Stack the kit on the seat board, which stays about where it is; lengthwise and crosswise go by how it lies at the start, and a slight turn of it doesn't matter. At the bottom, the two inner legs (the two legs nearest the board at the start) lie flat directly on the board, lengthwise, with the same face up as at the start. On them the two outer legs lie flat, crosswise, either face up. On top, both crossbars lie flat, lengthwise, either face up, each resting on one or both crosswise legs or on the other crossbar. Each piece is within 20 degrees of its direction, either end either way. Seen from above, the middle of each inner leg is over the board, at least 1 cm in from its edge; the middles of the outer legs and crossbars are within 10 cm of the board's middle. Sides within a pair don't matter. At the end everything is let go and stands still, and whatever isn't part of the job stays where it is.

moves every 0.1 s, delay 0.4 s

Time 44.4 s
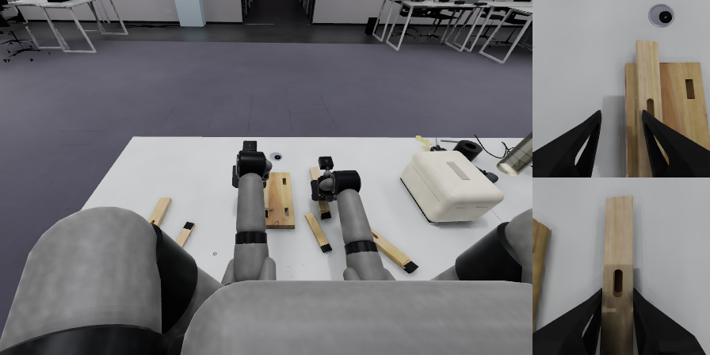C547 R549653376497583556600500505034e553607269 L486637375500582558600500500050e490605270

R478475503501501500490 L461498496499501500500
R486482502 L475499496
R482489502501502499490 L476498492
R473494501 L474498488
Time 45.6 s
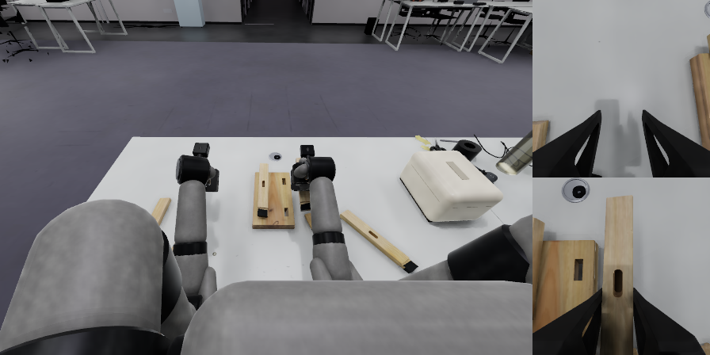C547 R531642377501582557600499500034e536604271 L451635369501581559600500498050e466608265

R479500499 L471502475
R484500499 L482503481
R493499500 L483502481
R498499500 L480501479499503499500
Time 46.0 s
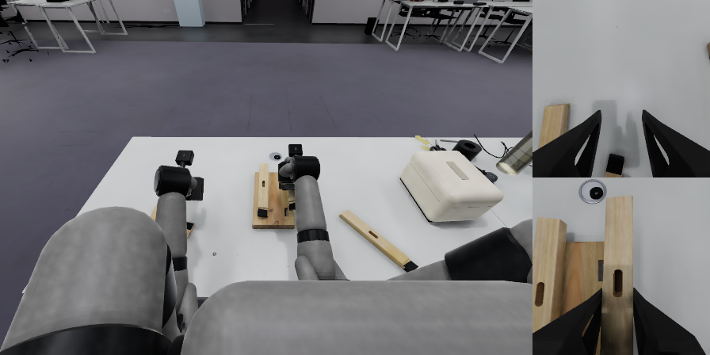C547 R522641377502582557600499499034e529601271 L439636360501581559600500499050e459609257

R497499500 L472503475
R497499500 L482503481
R498499500 L484503481
R498498500e494497498 L481501479
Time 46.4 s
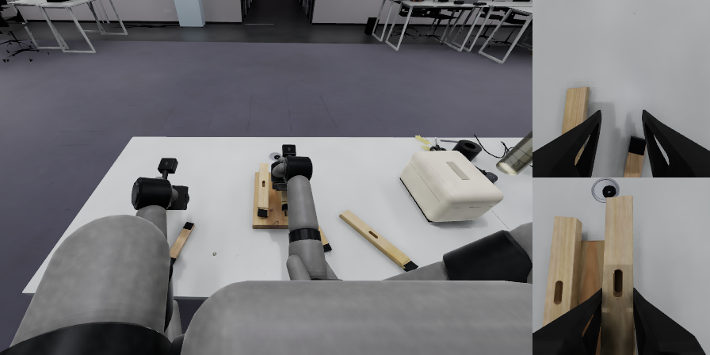C547 R518642377499582557600501500034e526600271 L431637354501581558600500498050e455609250

R499498500e493496498 L477502476
R496499500 L485503481
L492503484
L495502485500502500500
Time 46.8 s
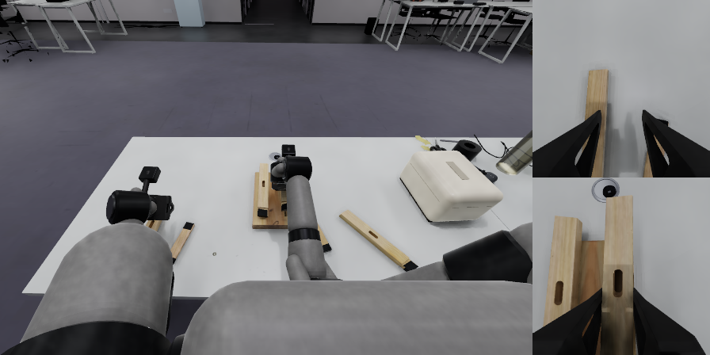C547 R518641377502582557600499499034e526600271 L419638344501581558600500498050e451608243

L497502486
L498501489
L500500492
L501499493
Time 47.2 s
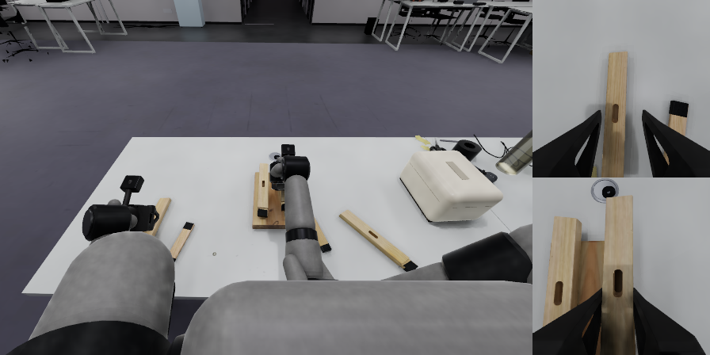C547 R517641377500582557600500500034e525600271 L413639338501582558600501498050e450608238

L500500493
L501500494
L503500495500502499500
L504499494e496496492
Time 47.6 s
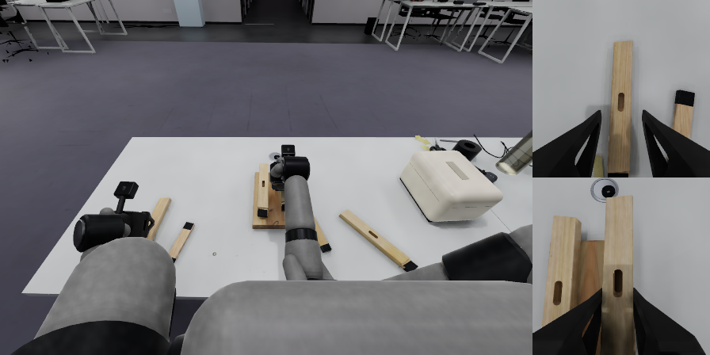C547 R517642377500582557600500500034e525600271 L411640334501582558600501498050e450608234

L503499496e496496494
R499498500 L502499498
L501499499
L501499499
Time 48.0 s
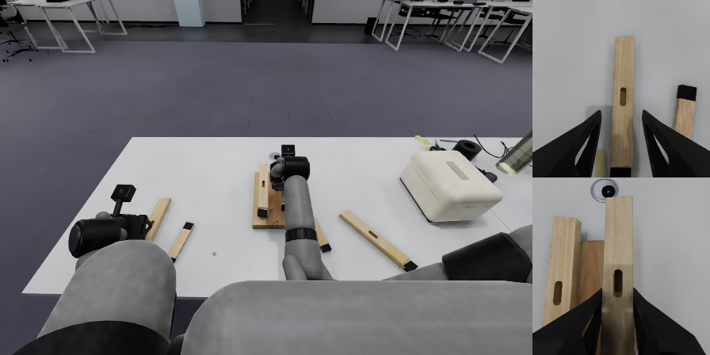C547 R517642377500582557600500500034e524600271 L410640332502581558600500497050e451608232

L501498499
L501498499
L501498500
hold
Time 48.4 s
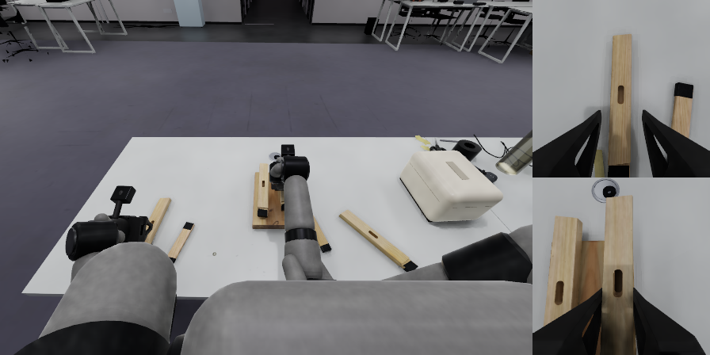C547 R517641377500582557600500500034e524600271 L411640331503581558600500496050e450608231

hold
R501503500 L501506503499501500500
R501506500 L500514505
R501509499 L499520509499502499500
R502509499 L498521509
R503508499 L499515510
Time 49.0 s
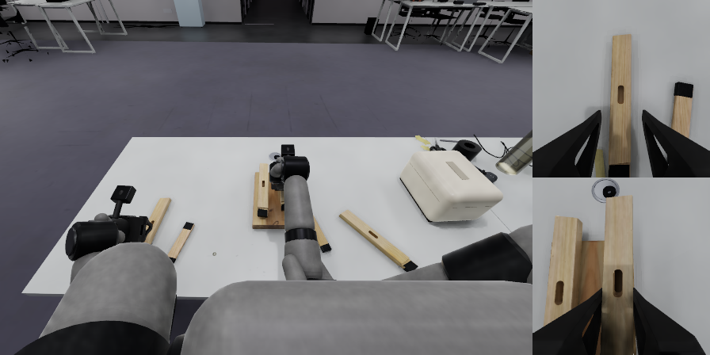C547 R517641377500582557600500500034e524600271 L411640332502581558600500495050e450607231

R503505499 L500512509
R502502500500501500518 L500508507
R502502499500501500518 L500504505
R502499499499501500515 L499500504501500501469
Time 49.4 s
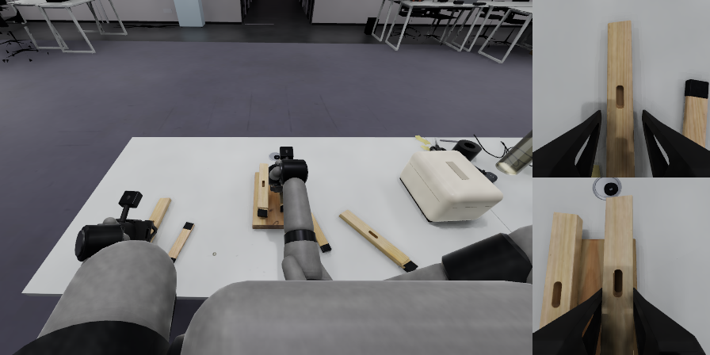C547 R516644377500582558600499501034e524600270 L411649334505583556600499493050e450608232

R502497499 L499500503501500501469
R502484499 L500500502501500500482
R502473499 L501500501500500499486
R510475502501498500500 L501492501500500499486
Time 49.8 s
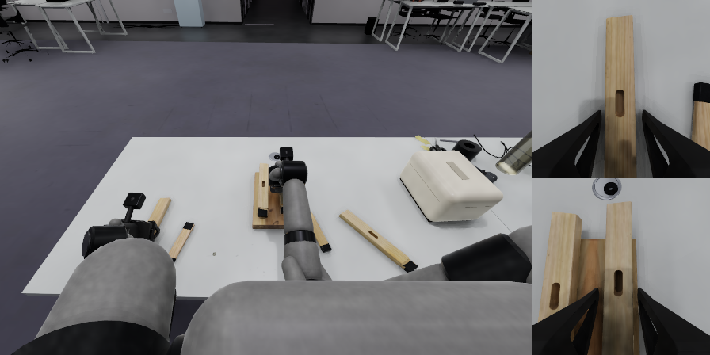C547 R516645377500581558600500501049e524600270 L411652335504582556600500493044e451608234

R519485503501495500500 L501484501500500499486
R531495501501493500500 L510474505500505499490
R540500499500492499500 L515466509501510501490
R542499500500492499500 L518465511501512500490
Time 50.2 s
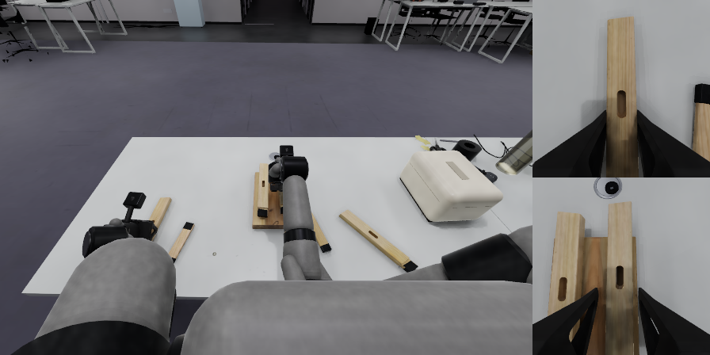C547 R516640376499583556600500501050e525600270 L411652335504582557600500493034e450608234

R540496502500493499500 L525475513500513499490
R539495502501493500500 L529483515500513500490
R540495501501493500500 L535486517500514500490
R530496501500495499500 L524489511500509499490
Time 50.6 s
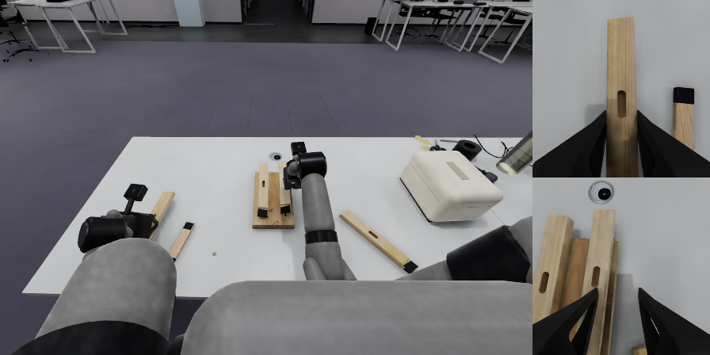C547 R527639376493582557599500511050e536604271 L415643337509582556599500485034e447606234

R530496497500495499500 L523491512500509500490
R531494494501494501500 L530496513500511499490e487490510
R541495492501494499500 L536496516500514499490
R531497494500495499500 L521494514501509501490
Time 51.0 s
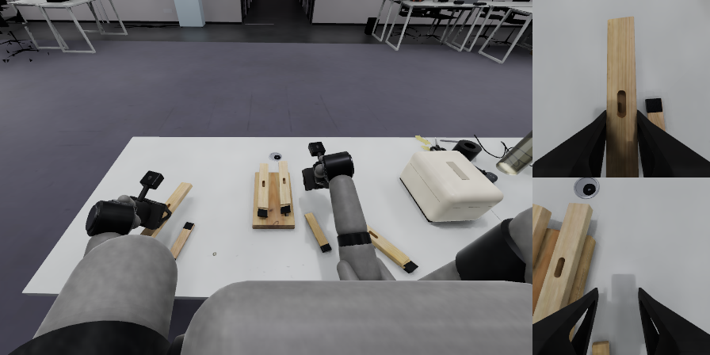C547 R543639376489582555598499521050e554606271 L427637343519582554594500467034e440603236

R525496490500495500500 L519494513501508501490
R527493485501494501500 L522497513501509501490
R534495479501494500500 L526496515501511501490
R525502481499496499500 L515495512501508501490
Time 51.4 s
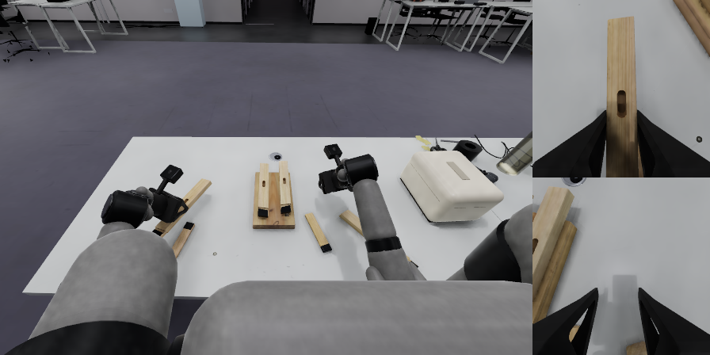C547 R554639373484583554596499528050e566606268 L438637347527582550589498454034e437601239

R520502479499496500500 L514494512501507501490
R521497477500495501500 L519496512501508501490
R529498473500495500500 L525496513501510501490
R519501479500496500500 L514495511501507501490
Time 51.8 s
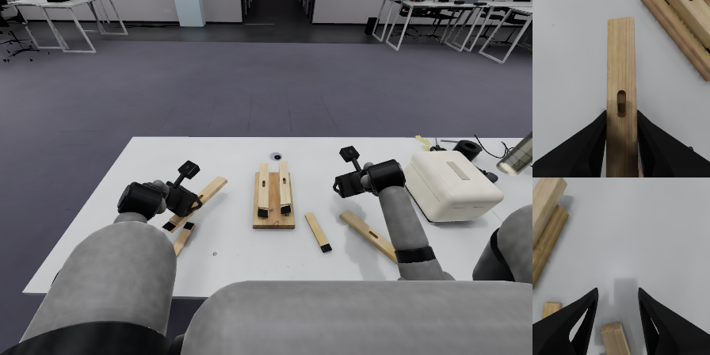C547 R566639367481583553593499536050e578606261 L448637352534582546582498442034e434599245

R516501478500495500500 L514495511501507501490
R518499475500494501500 L519496512500509500490
R526500471499494500500 L526496512500511500490
R517501478499496500500 L516494511501507501490
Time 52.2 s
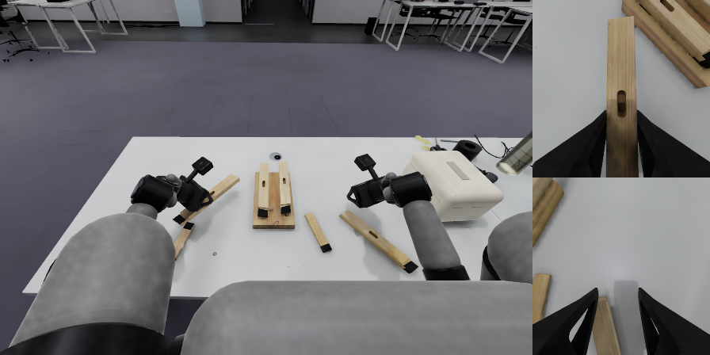C547 R575639359478582552591499541050e586605252 L456637356539582543575499434034e433597250

R511502475499495500500 L519494512501508500490
R509499470500493501500 L526496514500511500490e498488523
R513501463500493500500 L532495516501513500490e500486527
R506503472499494501500e507491472 L521491515502509500490
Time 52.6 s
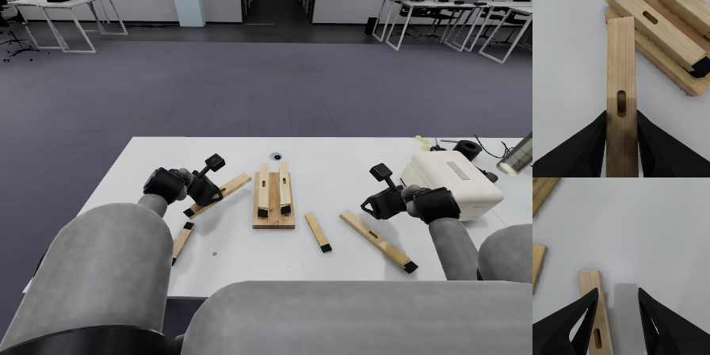C547 R582639351474582551588499547050e590604243 L463637359542582539568499427034e432595255

R500503473499494501500e505490474 L522492515501509499490
R499500472500494500500 L531495515500512499490
R500500468500494500500 L538494517501514499490
R495503475499495501500 L525490516502509499490
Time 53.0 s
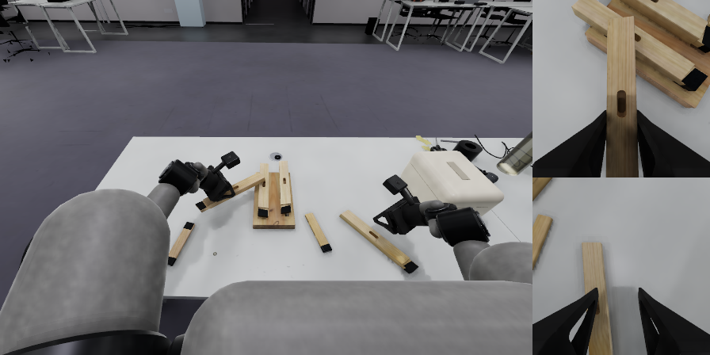C547 R587640340470582549585499553050e592603231 L473637363546583532557500418034e432592263

R497500485 L524491515501509499490
R497497491 L530495515500512500490
R499495493501498500500 L538494517500514499490
R498498494e508491495 L528490514501510499490
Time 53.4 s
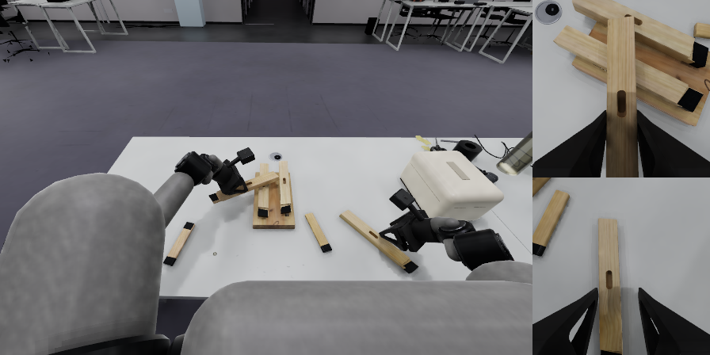C547 R588642328466582546580500560050e592600220 L485637369552582525544499410034e436588273

R498497498 L524491513502509499490
R499496500 L523495510501509500490
R500495501 L524496509500509500490
R500495501 L521493509500508499490
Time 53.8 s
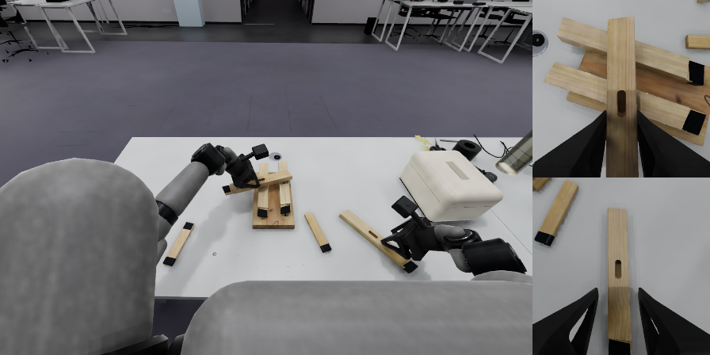C547 R587642325464582545579501561050e594597217 L495637375555582516530499405034e441586281

R499496501 L517492509501507499490
R499497501 L514495506500506500490
R499497501 L510496502500504500490
R500498500 L508495502500505500490
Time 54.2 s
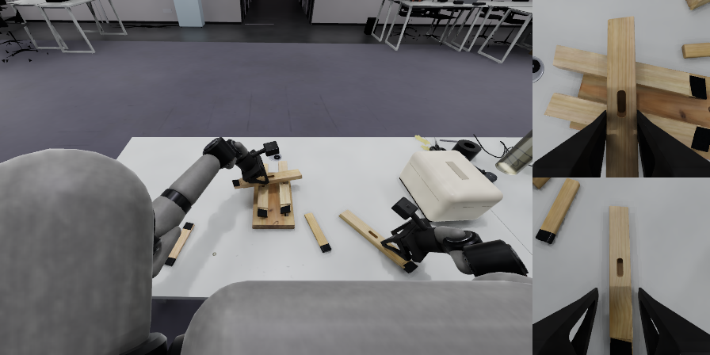C547 R587642325464582545579501562050e594597216 L502637378556582511520499402034e446584287

R500498500 L508496503500508500490
L510495504500509500490
L511494504501509499490
L510494503501510499490
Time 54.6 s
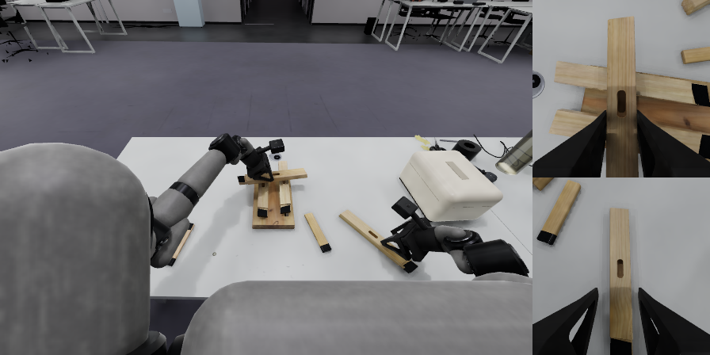C547 R587642325464582545579500562050e595597216 L505637379557582508515499401034e449582290

L507495502500506500490
L504495502
L502495501500502500490
L502495501
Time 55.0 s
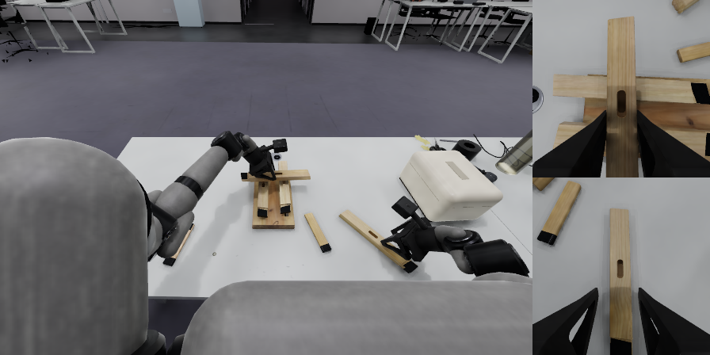C547 R587641325464582545579500562050e595597216 L508637380558582502504500400034e452580293

L502496501
L502495501
L502496501
L500497500
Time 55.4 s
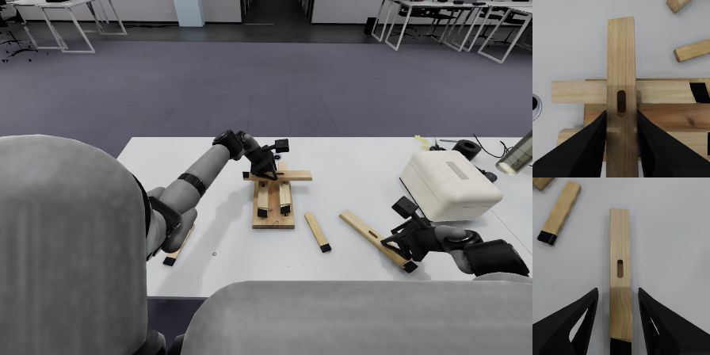C547 R587641325464582545579500562050e595597216 L509637380557582499500499400034e453579295

L500497500
hold
hold
R498506503500500500505 L499503500
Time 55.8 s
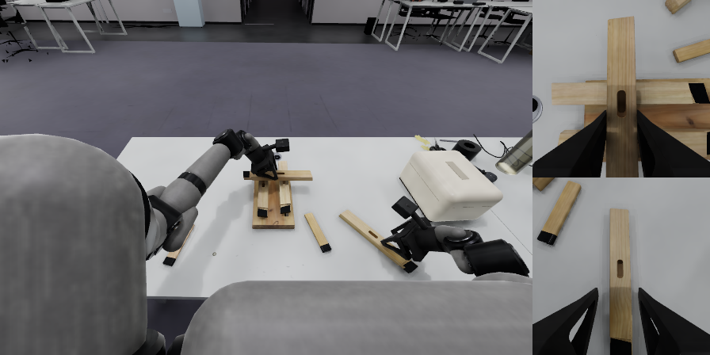C547 R587641325464582545579500562050e595597216 L509636381557582499499499400034e453579295

R496513507500499500505 L499506501
R493519509 L499509501
R497520512 L501508501
R497517511 L502505500
R499514509 L502504501
R501508507 L501502501501499500517
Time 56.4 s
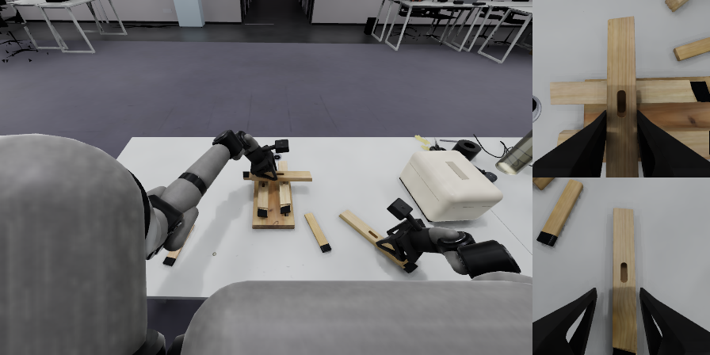C547 R584646326463581545578501563054e595597218 L509638381557582498498499400034e454579295

R500505505 L501501501501499500517
R501502503500499499466 L500498501500499500514
R502501502500499499466e505496503 L500496500
R502501501499500499479 L499484499500498500500
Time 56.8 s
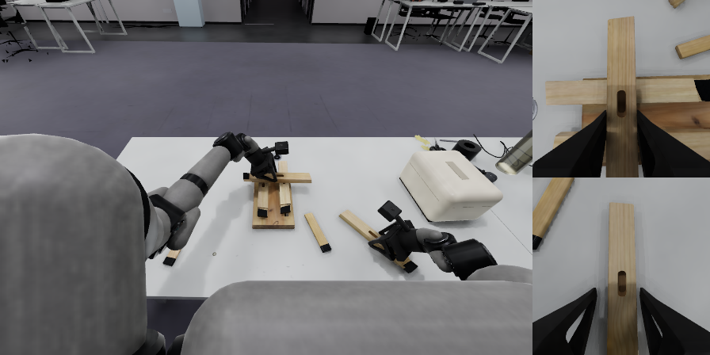C547 R583651329463581545578501563054e595598221 L509639381557582498498499400035e455579296

R503501501499501500488 L497475497500496500500
R501494501499500500488 L483482488499489500500
R500486500500500500488 L472496478499482501500
R500487500 L476508482498487501500
